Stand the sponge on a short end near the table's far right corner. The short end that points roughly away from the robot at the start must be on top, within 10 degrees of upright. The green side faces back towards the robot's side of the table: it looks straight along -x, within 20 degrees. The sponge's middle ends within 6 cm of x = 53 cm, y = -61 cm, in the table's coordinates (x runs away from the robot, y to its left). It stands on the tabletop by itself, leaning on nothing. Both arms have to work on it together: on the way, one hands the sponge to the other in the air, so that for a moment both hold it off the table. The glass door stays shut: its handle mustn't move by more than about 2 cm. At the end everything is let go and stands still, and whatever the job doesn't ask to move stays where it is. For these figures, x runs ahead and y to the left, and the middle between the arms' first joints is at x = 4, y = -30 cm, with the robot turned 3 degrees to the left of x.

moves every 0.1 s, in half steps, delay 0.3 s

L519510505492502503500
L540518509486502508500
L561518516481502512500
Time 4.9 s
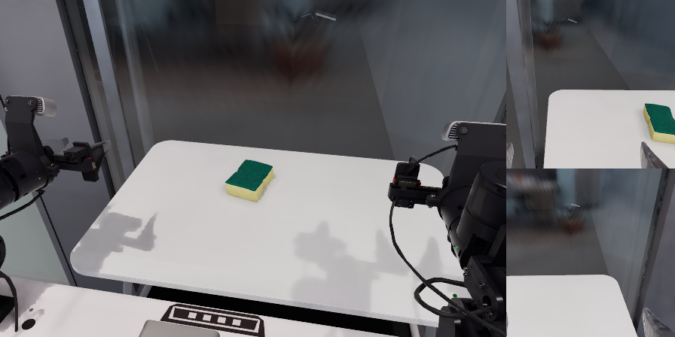C534 R569570365522507597598496478087 L428577389533514593594487468088

L567510524481500515500
L584516531477502516500
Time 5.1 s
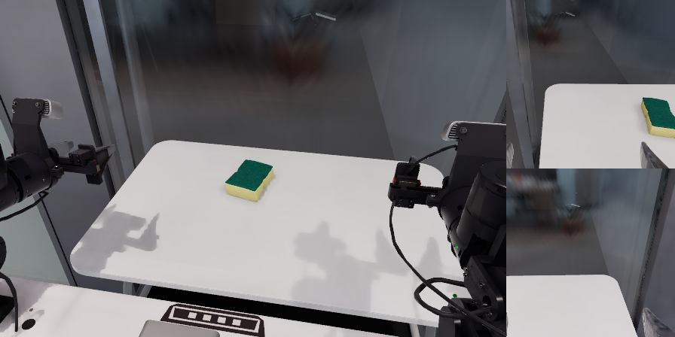C534 R569570365522507597598496478087 L431581389535521591593487467088

L597524534471502518500
L614532536465504520500
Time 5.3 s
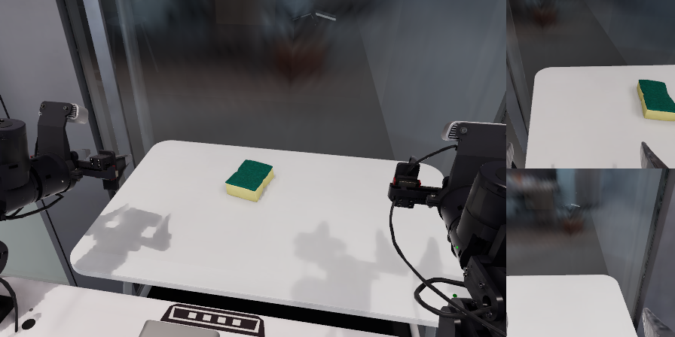C534 R569570365522507597598496478087 L438585390536531588593490466088

L623540539460504521500
L627550533456506524500
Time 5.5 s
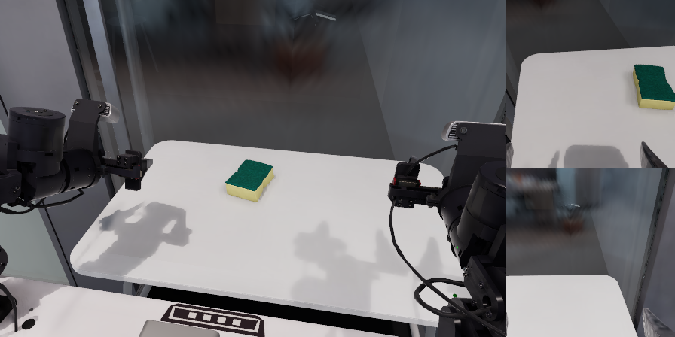C534 R569570365522507597598496478087 L446588392534543583593494465088

L623558529452506527500
L610556524456506524500
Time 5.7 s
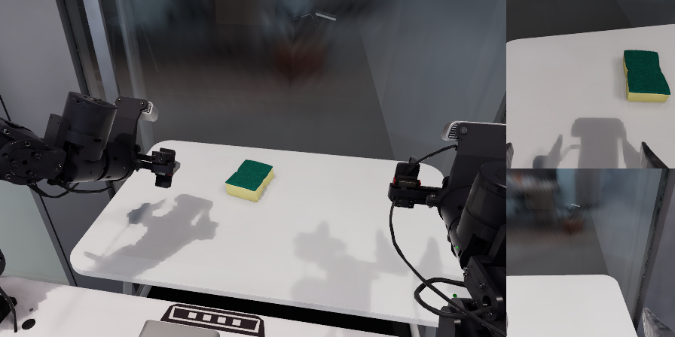C534 R569570365522507597598496478087 L454591394533552579593496464088

L596552517457506523500
L572540508466504518500
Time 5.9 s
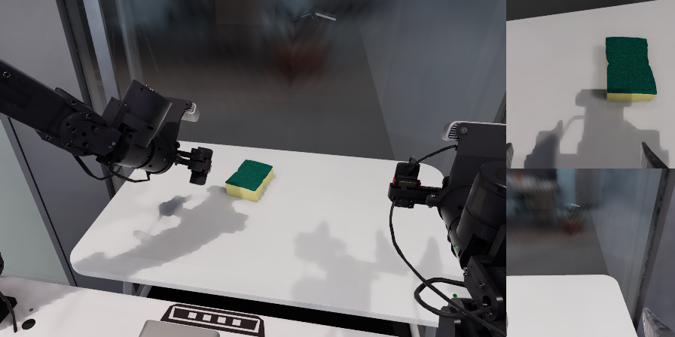C534 R569570365522507597598496478087 L470597399529568567592499461088

L554532504474504515500
L524518499485502509500
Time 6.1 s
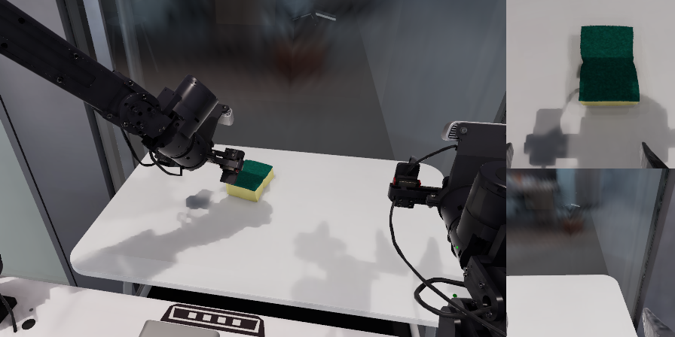C534 R569570365522507597598496478087 L481602402525579556591500459088

L506506495492502503500
L499498496
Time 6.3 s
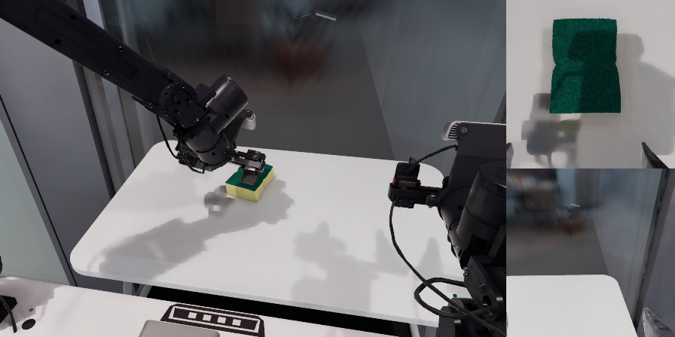C534 R569570365522507597598496478087 L488606403521585548591501458088

L502496499
L502496499
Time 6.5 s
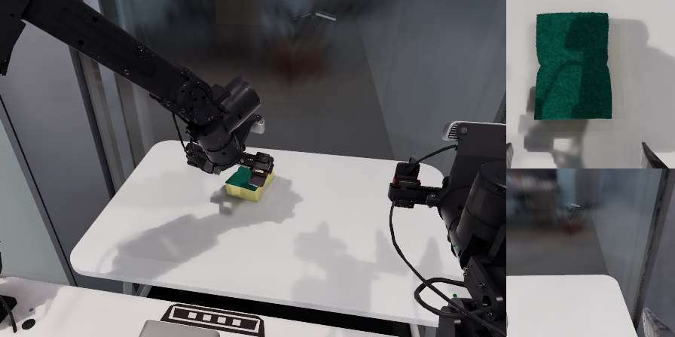C534 R569570365522507597598496478087 L490608403519588544590502457088

L502496499
L500496500
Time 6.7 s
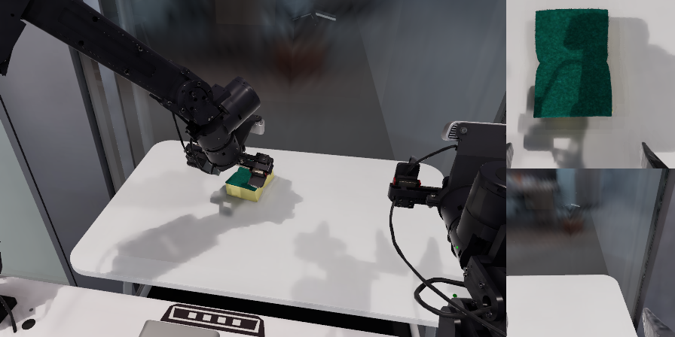C534 R569570365522507597598496478087 L490608403519588544590502457088

hold
L505508516500498500500
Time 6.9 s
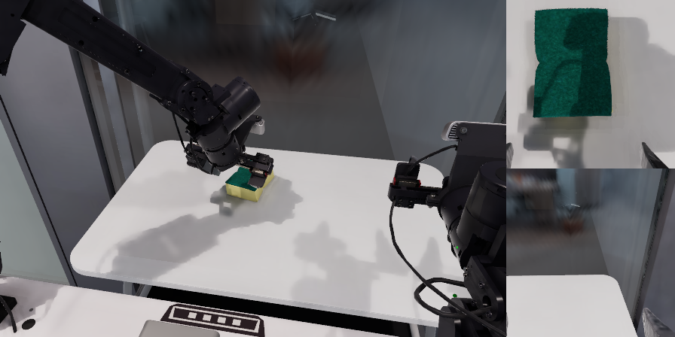C534 R569570365522507597598496478087 L490608403519588544590502457088

L511518534
L514538545
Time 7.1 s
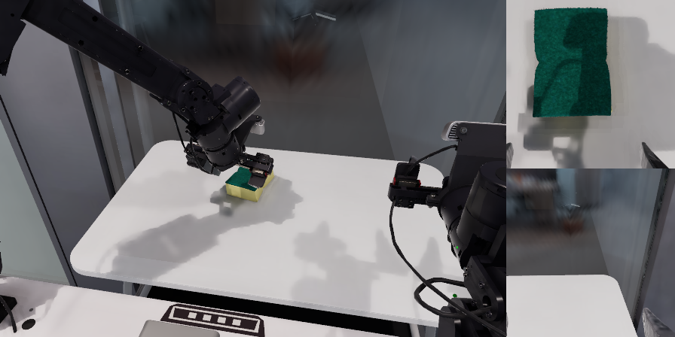C534 R569570365522507597598496478087 L490608403519588543590502457088

L515552542
L517550532
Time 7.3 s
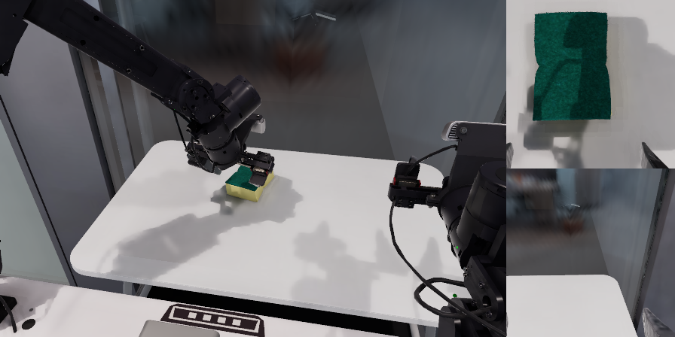C534 R569570365522507597598496478087 L491608405519588544591501458088

L515542526
L513530520
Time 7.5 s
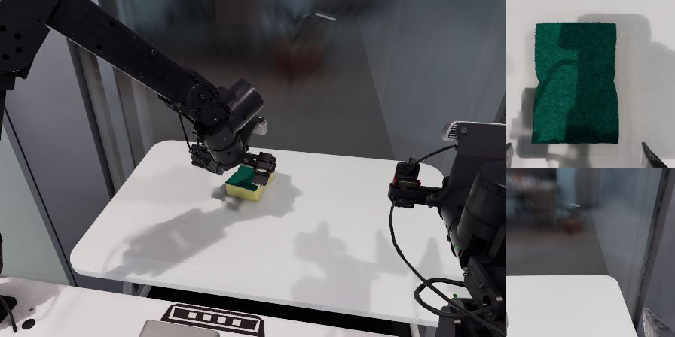C534 R569570365522507597598496478087 L492612409518588543591502459088

L509522515
L507512510502500499460
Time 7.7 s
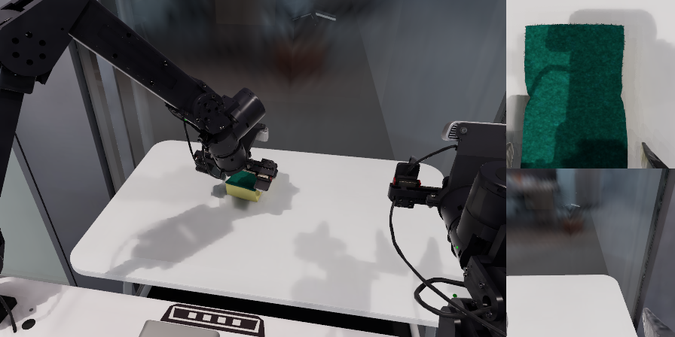C534 R569570365522507597598496478087 L493617411518589543591502459088

L505506504502500499460
L502502503502500499460
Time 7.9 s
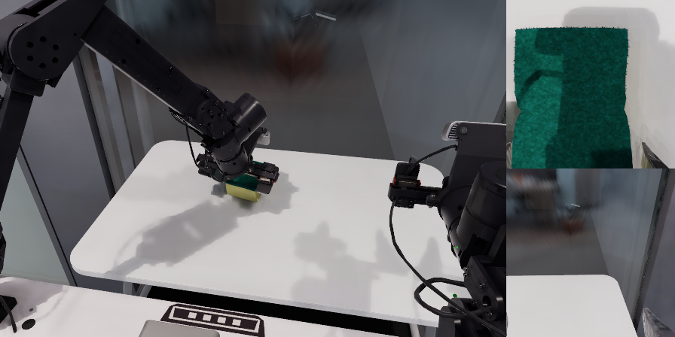C534 R569570365522507597598496478087 L493620413518588543591502459088

L501502502500500500460
L501502502500500500460
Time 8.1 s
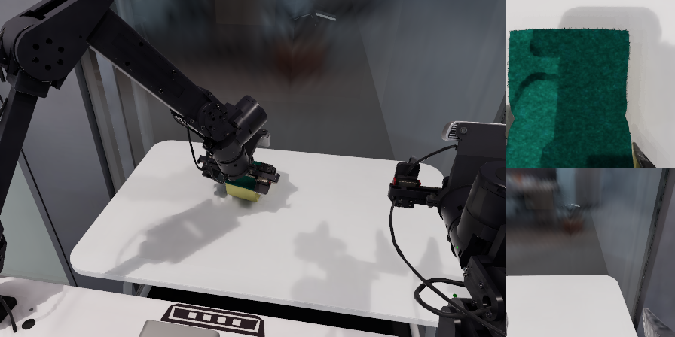C534 R569570365522507597598496478087 L494620413518588543591502459069

L501502502500500500460
hold
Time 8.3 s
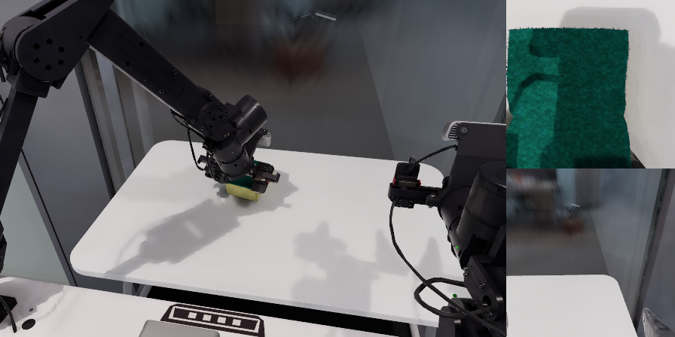C534 R569570365522507597598496478087 L494620414518588543591501459064

hold
hold
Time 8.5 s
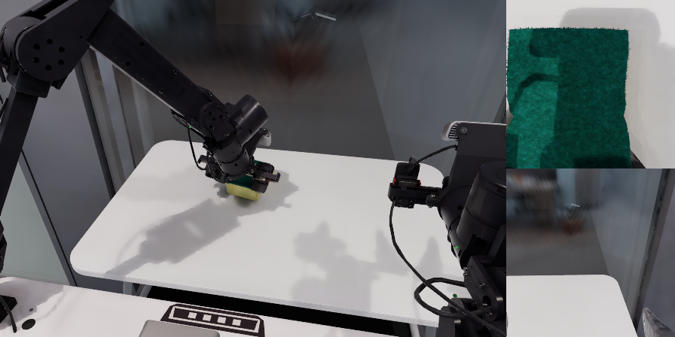C534 R569570365522507597598496478087 L494620414518588543591501459064

hold
R483500511490498513500 L500478500506504501490
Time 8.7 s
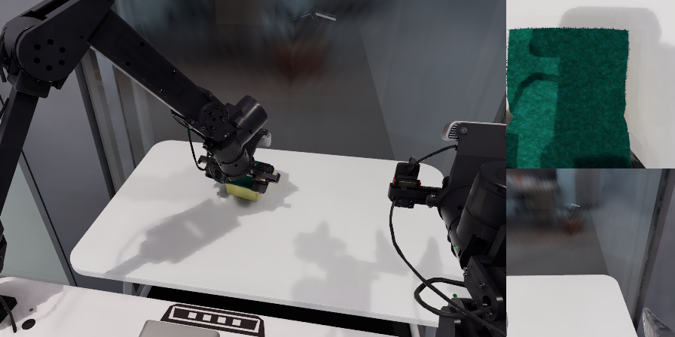C534 R569570365522507597598496478087 L494621414518588543591502459064

R466500521481498525500 L500454500512508503490
R446492534473500544500 L499426496528518506490
R436488542467502556500 L500412490537524509490
R427490546460502563500 L501420484546530510490
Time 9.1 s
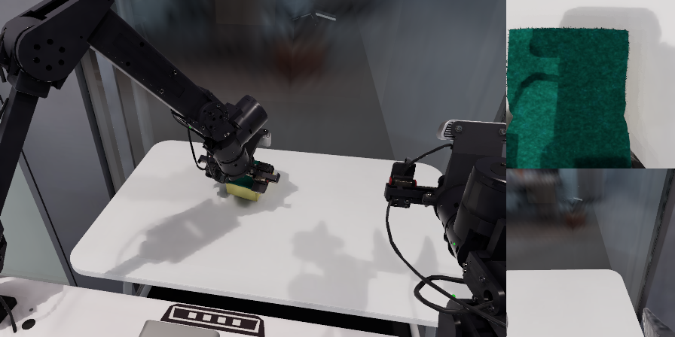C534 R566571366520513597598498481087 L494619414519588544590502457064

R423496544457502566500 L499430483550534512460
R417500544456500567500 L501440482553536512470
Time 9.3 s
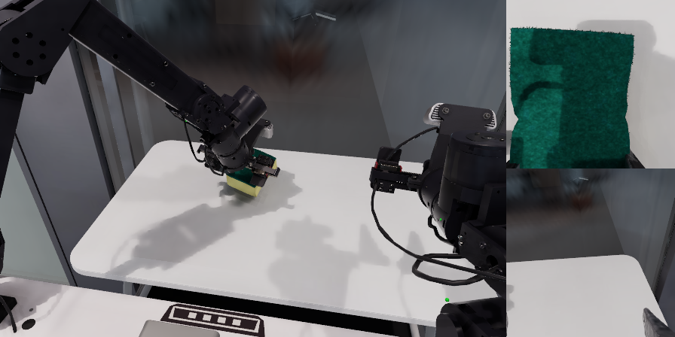C534 R560571370515526595598509482087 L494612413520584550588507452056

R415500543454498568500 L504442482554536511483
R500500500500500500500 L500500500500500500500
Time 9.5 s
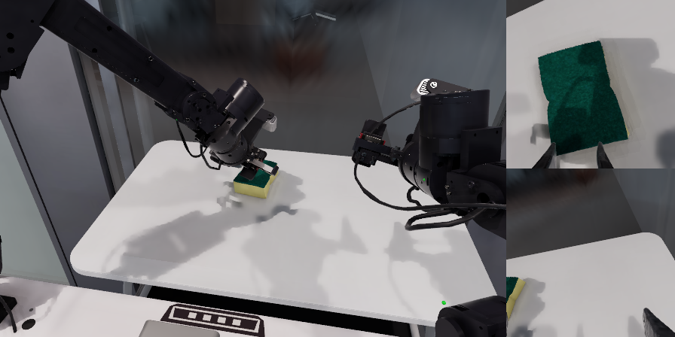C534 R554570375509541591595525479087 L495605411524577559582517445023

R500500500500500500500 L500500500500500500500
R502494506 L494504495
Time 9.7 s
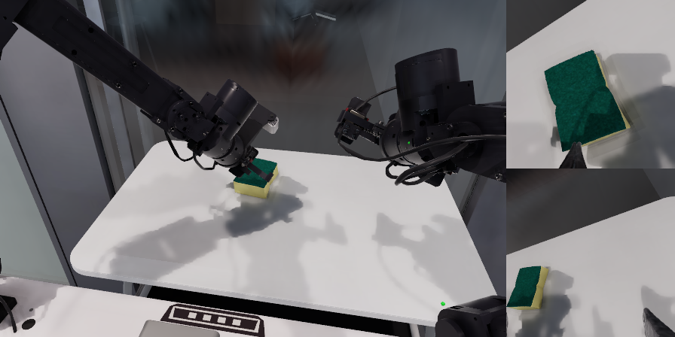C534 R548570378502551586590536476087 L494602410527571565576526441001

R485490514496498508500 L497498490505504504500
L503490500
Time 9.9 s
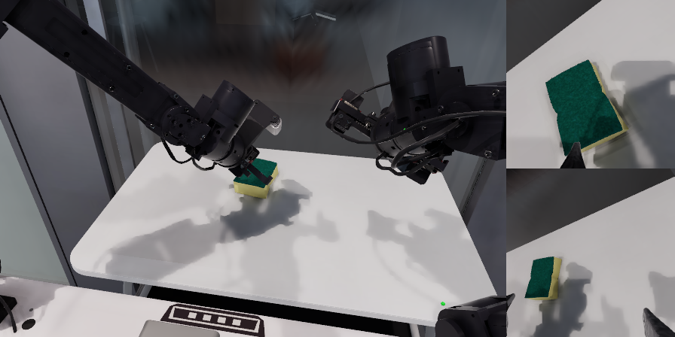C534 R545571379497556583587543474087 L495599410530567568573531438000

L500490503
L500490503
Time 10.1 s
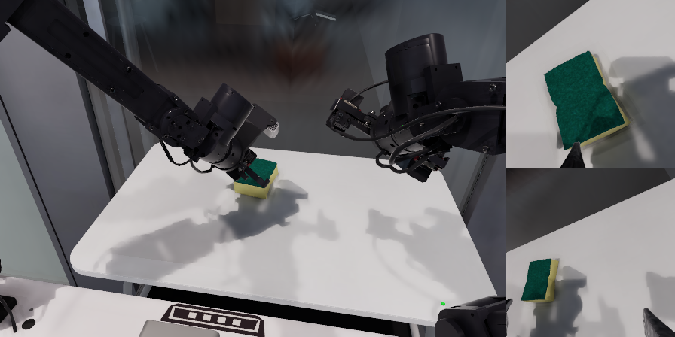C534 R544570381496558582586543474087 L494601409529568568572531438000

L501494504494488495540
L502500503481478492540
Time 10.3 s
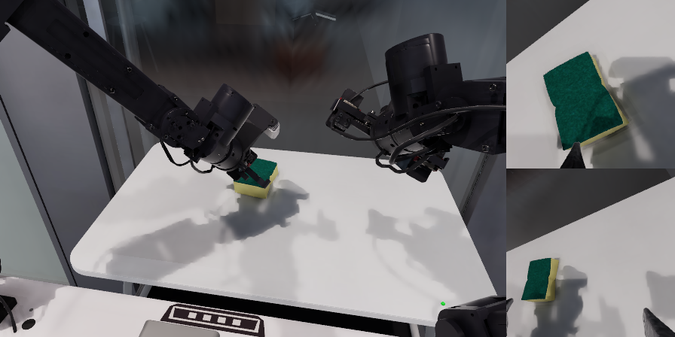C534 R544570381496558582586543473087 L495601408529568568571532438000

L501510502467466490540
L496526495456458489540
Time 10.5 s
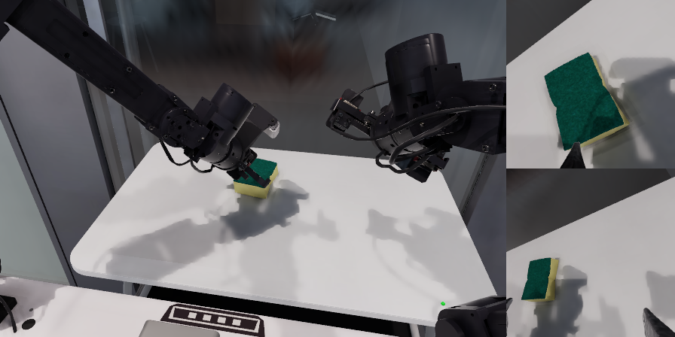C534 R544570381496558581586543473087 L495601409529567568572532438000

L494530492454458490540
L494530492457462490531
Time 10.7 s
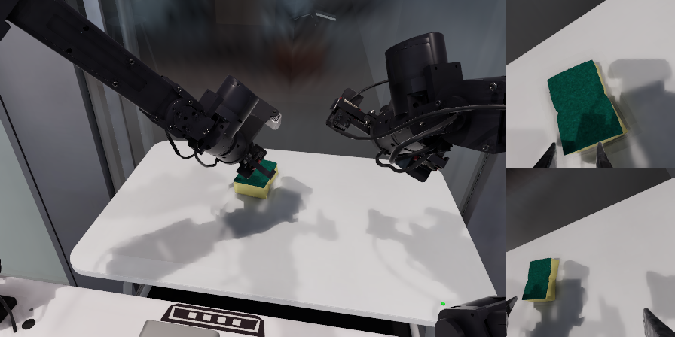C534 R544570381496558582586543474087 L496599410527570567578525442036

L494526492464470492514
L493522490471476495500
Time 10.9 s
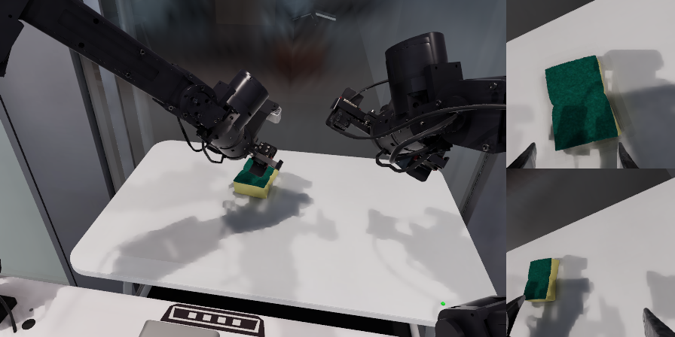C534 R544570381496558582586543474087 L496600410522576561585515450065

L494516489482486499500
L495512491490494500500
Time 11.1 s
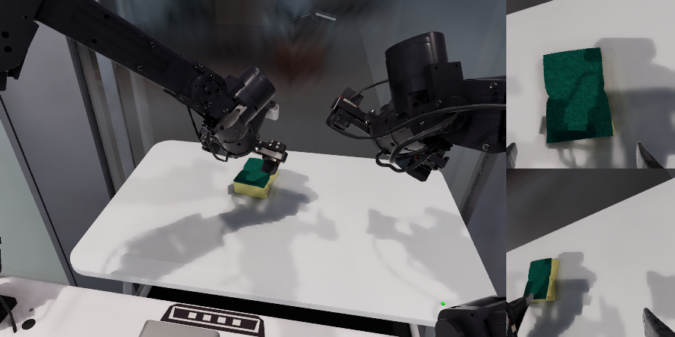C534 R544570381496558582586543474087 L496602410518582554591507459084

L495510494494498502500
L496508495
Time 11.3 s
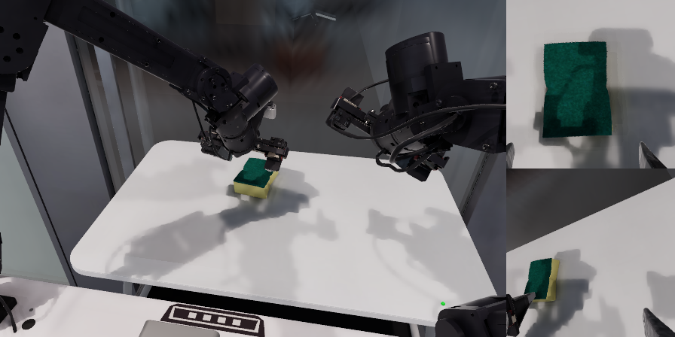C534 R544570381496558582586543474087 L496603410516585549593503465086

L496508495
L496508495
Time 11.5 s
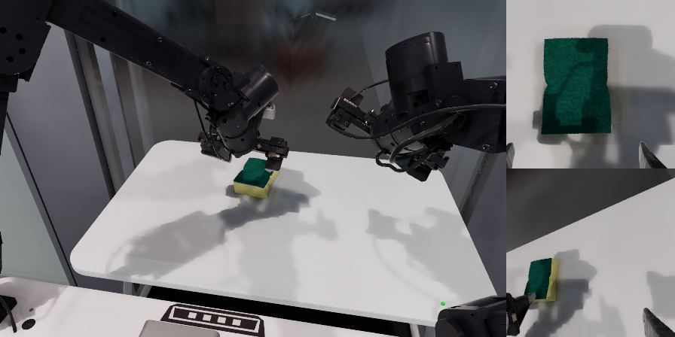C534 R544570381496558582586543474087 L496603409516586548594502466086

L498506497
hold
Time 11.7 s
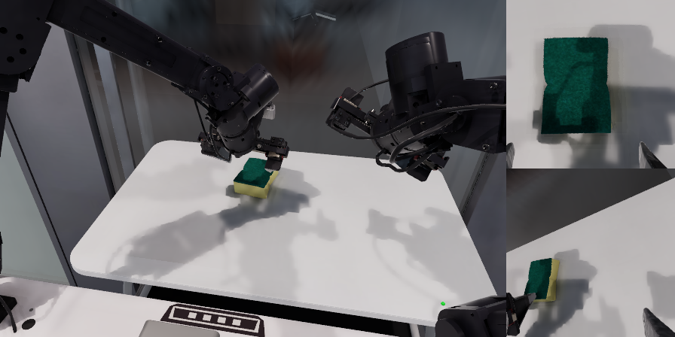C534 R544570381496558582586543474087 L496603409516586548594502466086

hold
hold
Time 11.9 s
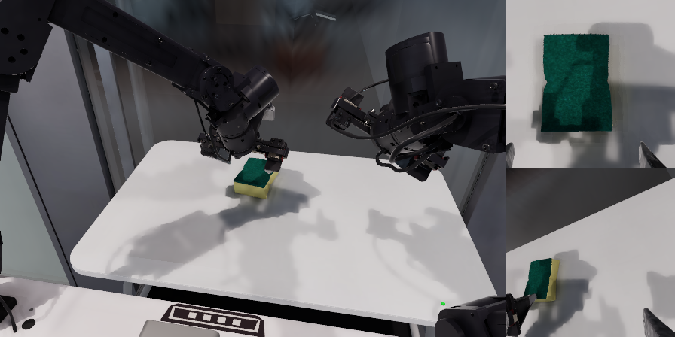C534 R544570381496558582586543474087 L496604409515587547594502466086

L502520506
L503540513498500501500
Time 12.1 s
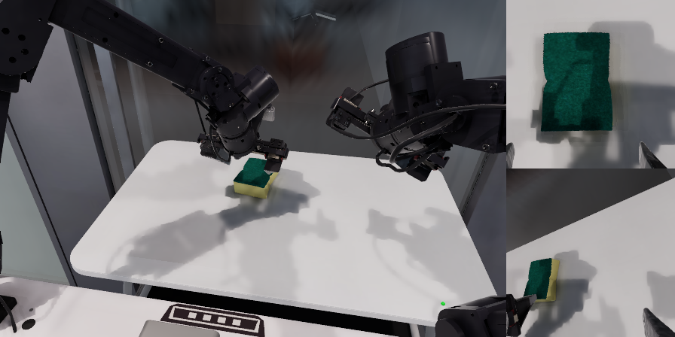C534 R544570381496558582586543474087 L496604409515587547594502466086

L507558522
L510562525497500500500
L512552526
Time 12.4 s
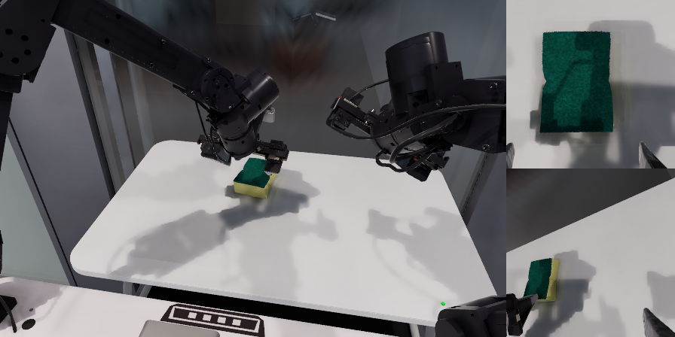C534 R544570381496558582586543474087 L496606409514588546594502467086

L514540527
L513526523
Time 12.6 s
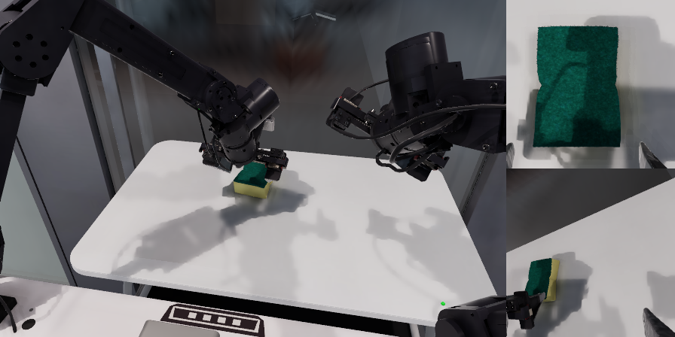C534 R544570381496558582586543474087 L496612411513588545595502467086

L511518517
L507508510503502498460
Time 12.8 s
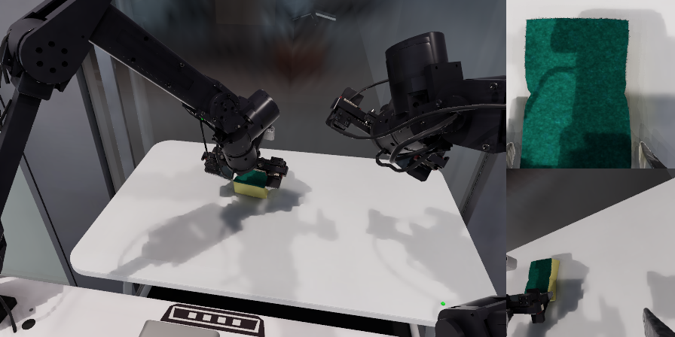C534 R544570381496558582586543474087 L496618413513589544595502468086

L506500505503502498460
L502498503503502500460
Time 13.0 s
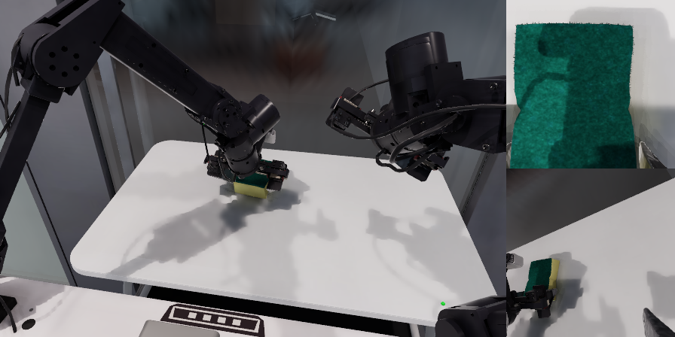C534 R544570381496558582586543474087 L497620415513589544595502468086

L501500502501502502460
L501500502501500502460
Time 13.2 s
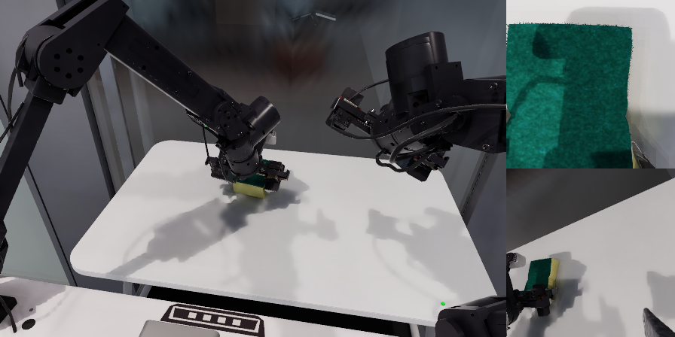C534 R544570381496558582586543474087 L497621416514589544595501468069

L500498500500500500460
hold
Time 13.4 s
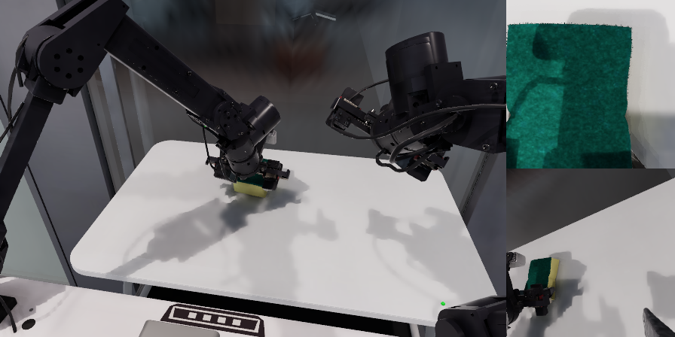C534 R544570381496558582586543474087 L498621416514588545595501467064

hold
hold
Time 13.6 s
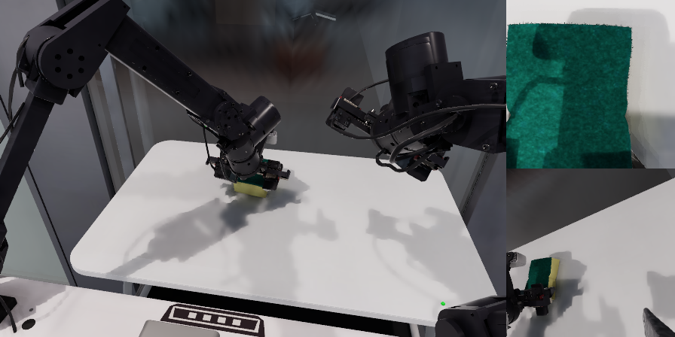C534 R544570381496558582586543474087 L498621416514588545594501467064

hold
R488500507495500509500 L500470500510506503490
R477500513488500517500 L500442500516512505490
R462500519479498529500 L500414493535526509490
R456502521476498534500 L497404487546534510490
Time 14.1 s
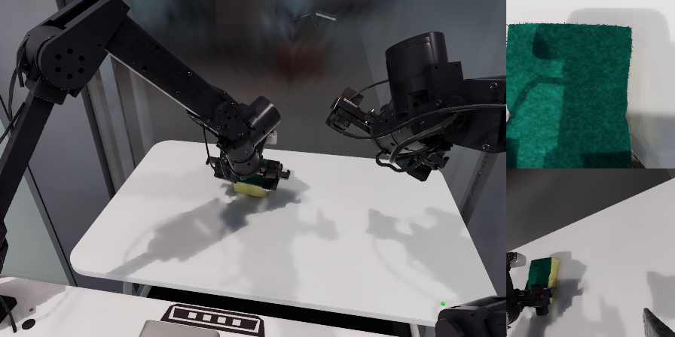C534 R544570381496558581586544473087 L498621416514588545594502467064

R447502523472498542500 L498416481554540514490
R441502525469498544500 L500426480558544513490
